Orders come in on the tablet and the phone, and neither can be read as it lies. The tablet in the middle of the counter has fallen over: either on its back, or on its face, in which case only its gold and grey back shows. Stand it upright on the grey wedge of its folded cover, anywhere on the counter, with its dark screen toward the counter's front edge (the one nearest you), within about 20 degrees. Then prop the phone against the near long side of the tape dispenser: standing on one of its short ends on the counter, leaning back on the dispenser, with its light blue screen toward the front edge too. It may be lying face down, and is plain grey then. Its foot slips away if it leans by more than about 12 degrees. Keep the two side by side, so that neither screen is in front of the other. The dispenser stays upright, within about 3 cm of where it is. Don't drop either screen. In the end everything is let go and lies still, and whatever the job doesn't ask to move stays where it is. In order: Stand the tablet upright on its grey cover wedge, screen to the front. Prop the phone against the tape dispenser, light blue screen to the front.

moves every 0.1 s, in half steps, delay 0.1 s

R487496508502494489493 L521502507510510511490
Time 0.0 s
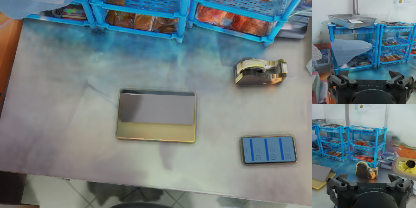C574 R608720274473528592596500528102e567732150 L387721332547528584587499451102e382733191

R472494517505490481493 L542506511519518519490
R463490522506486477487e519474481 L553510512520522523482
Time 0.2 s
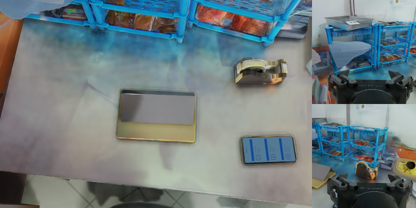C574 R607720275472529592595496530099e567731150 L390721333549527583585506448097e382733191

R463490524506486477490e524468476 L551508512520522523488e485492506
R463496520504486477486 L551506514522522523482e483492511
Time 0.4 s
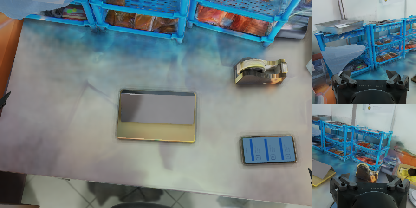C574 R603718277470528591593487534091e569730148 L395722334554525581580517442087e381733192

R463496522505486479491 L549512514520522523488
R465492522506486477487 L549512514520522523482
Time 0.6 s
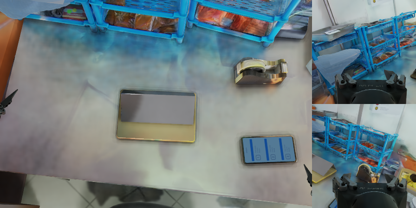C574 R600718279468529590590479538083e570728147 L400722335558523578573528438077e379732193

R465490524506486477491e524484496 L549508514522522523488
R463490524506486477486e525482494 L551508514522522521482
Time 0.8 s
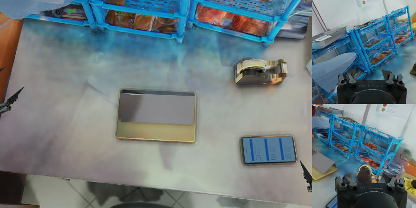C574 R597717281467530590586471542076e572727148 L405723337562522575565539435067e378732195

R463494520504486477490 L551508514520522523488
R463492520506486477486 L551508512520522523482
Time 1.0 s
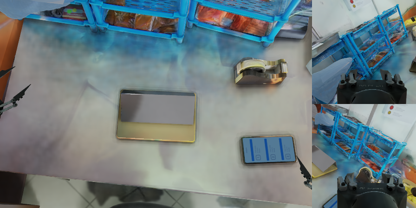C574 R594717284465531589581463545069e575726147 L411724338566522572556549434058e377732198

R463490522506486477491 L551508512522522523488
R463490524506486477487 L549510514522522523482
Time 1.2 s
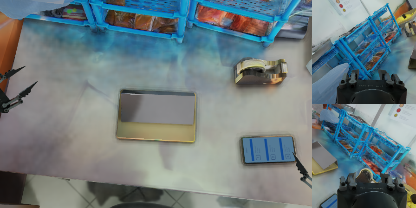C574 R590716285464532588576455548061e577725148 L416725339570522568546559434048e376731201

R463490522506486477491 L549508516522522523488
R463490522507486479487 L549506516522520523482
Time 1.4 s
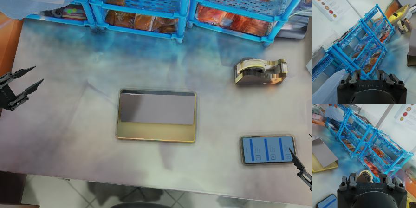C574 R587715288462533587570448550054e579725149 L421726341573523564535568435038e374731204

R463490522507486479491 L551506514520520523487
R463490522506486477487 L551506514520522523482
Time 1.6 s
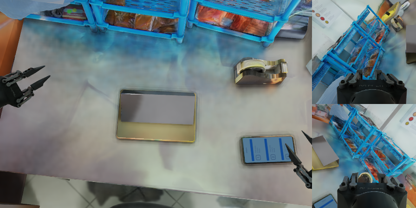C574 R584715290461534585563442552046e581725150 L426727342576525561525575439028e373731208

R463490522508486476491 L549506514522522523488
R463494522508484476486 L546512511522522521486
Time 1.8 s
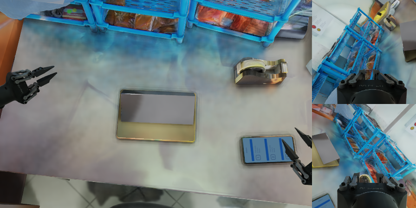C574 R581714292460536585555436553039e584724152 L432727343578527556513581443018e372730212

R461502522508484476490 L546514507520520521492
R459520525511480478490 L538522500517518520490
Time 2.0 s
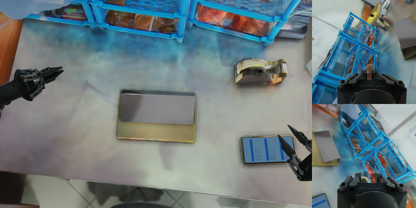C574 R577714294459537583547430554031e586723153 L436729344580529552502586449007e372730216

R455534525511476480494 L537528492517516516500
R459552525511476480493 L530536485514514514500
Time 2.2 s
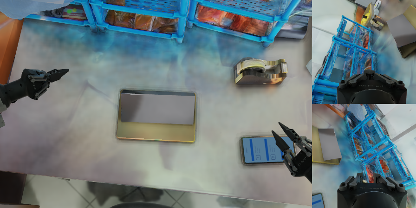C574 R573716297456537582537424554026e589723155 L440731344581532549493589455000e372730218

R461558524511476482500 L525540478512512512500
R472544517506482489500 L516526483507508507500
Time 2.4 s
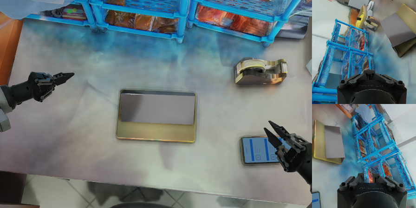C574 R569721299452537579526419553022e590723157 L443735342582533547486591460000e374732218

R475544518508482489500 L517530481505508507500e490492487
R469552521512478484500 L519536479509510509500e488488486
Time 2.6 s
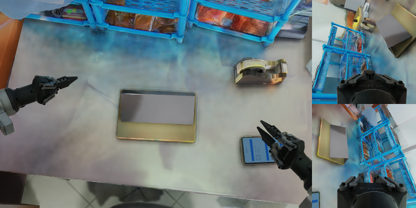C574 R567725301448537577519417552020e591724159 L445738341582534546483591463000e374732217

R472548517506482489500 L517534477508508509500
R473546519508482489493 L517534479506508509500
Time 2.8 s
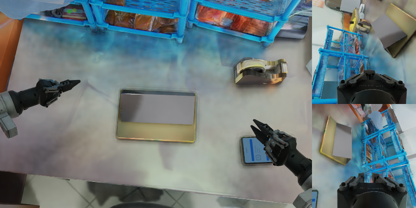C574 R563731303444537575510414550020e592725161 L446742339582536544479592466000e373731216

R469554523512478486493 L521536476509510509500e450448490
R473546519509484491495 L517532479507508507500e446442492
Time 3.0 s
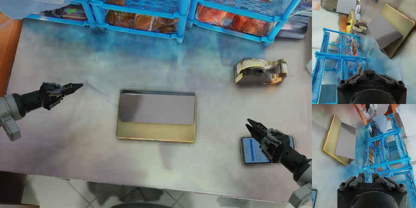C574 R561735305441537572502412547017e593726164 L448744337582536544475592470000e371729215

R473546519508484489495e520498525 L514538475504510510500
R467552522512478484500e527496532 L520540474508510511500
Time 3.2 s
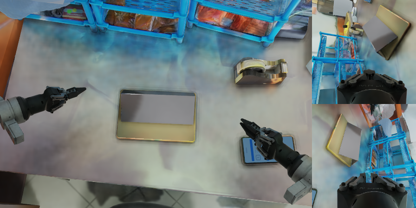C574 R558740307439537570496410544013e594727167 L449748335583538542472592473000e366724214

R472548515506480487500 L517534479508508509500
R472546517508482489500 L519534477505508507500e478472500
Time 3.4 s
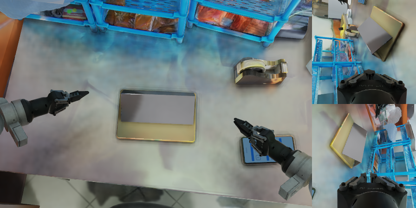C574 R555745308436538566487409540010e596727170 L451752333582540541467592477000e364722214

R469554521512478484500e541480540 L519536477509510509500e478472503
R473546519509484491500e556462534 L515534477506508509500
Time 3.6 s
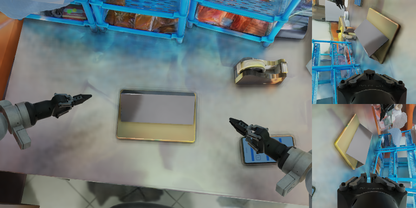C574 R552750310433539563480408535010e598727173 L453755331582541540464591481000e363719214

R478552514506482487500 L517534477505508507500
R472552517508480487500 L515532481508508509500e485480506
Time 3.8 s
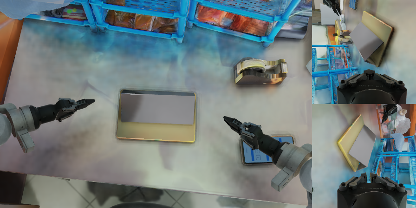C574 R549754312431539561474408530010e603724177 L454758329582543538461590484000e362718214

R474548514506482487500e544468550 L519530479507508507500e478466512
R487528506503490491500 L506518487503506506500
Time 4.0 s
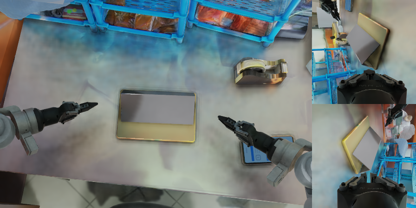C574 R546759314429541557468409525010e607721181 L456761327582544537458590488000e361717214

R491524506503492493491 L508516489503504504500
R489524510505492493491e519484527 L507516491503504504500e480468515
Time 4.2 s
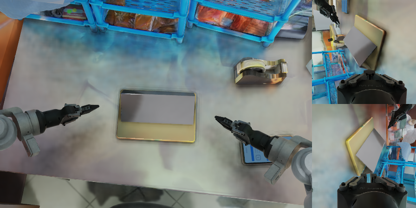C574 R545762315428542555464409523007e610719184 L457763326582545536456589490000e359714215

R487524510503492493500e523478531 L509514491503504504500e473458523
R491522506503492493500 L505512493503504504500
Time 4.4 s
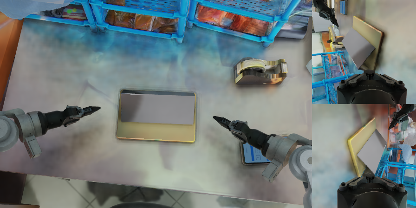C574 R544764316427543554462410521000e611718187 L457765325582545536455589491000e357712216

R493514505503494495500 L507510493502502502500
R493512505502496498500e518478521 L505508495502502502500e483466519
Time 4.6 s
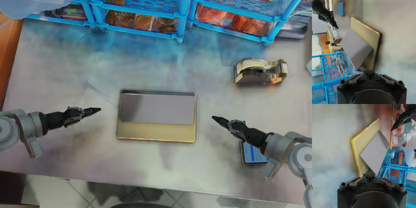C574 R543766316427544552459411518000e612717189 L458766324582546535453588492000e356709218

R493510505502496498500e526468524 L504506497e476454528
R498514502501496496500 L501506496503502504500
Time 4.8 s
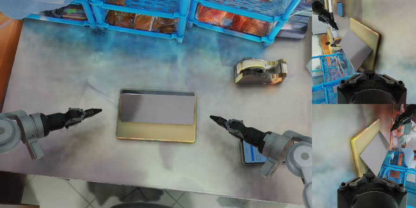C574 R542766317426544552459410517000e613716191 L458767324582546535453588493000e355707219

R496512503501496496500 L503506495
R496510503e515478520 L505504495e490478516
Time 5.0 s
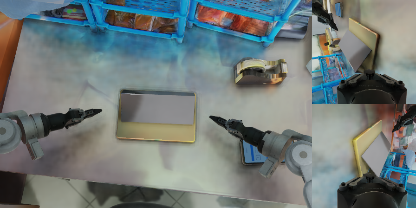C574 R542768317427545551457411516000e615714192 L458767324581547535452588494000e353704221

R494506503502498498500e522468521 L503506495e489470520
R502506500
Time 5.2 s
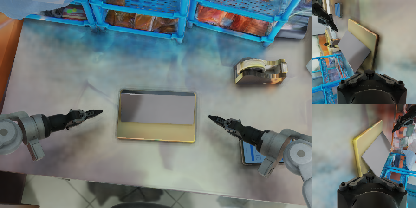C574 R541768317426545551457411515000e616713194 L459768323581547535452587494000e353702222

hold
hold
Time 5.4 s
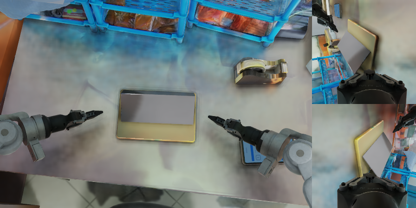C574 R541769317426545550456411515000e617711195 L459769323581547535452587494000e352700223

L500496502
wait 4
R484516503 L520514501
R470532505 L543528501
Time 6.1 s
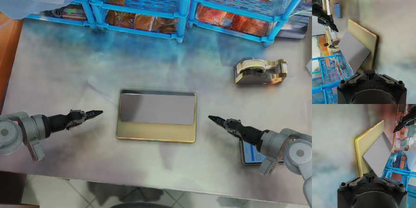C574 R541769318427545551455412515000e617711195 L460768323581547535452588495000e352702223

R472524500e501502518 L532524497
R476520502e505492521 L524520500500502502500e509512517
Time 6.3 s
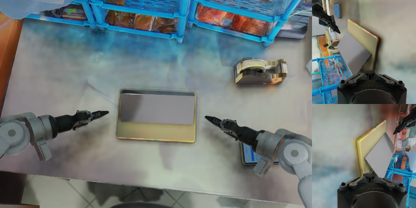C574 R538772318427545551456412515000e616713196 L464771323582546535452588495000e354706223

R480520503 L527522504e509514521
R474520502 L528524498
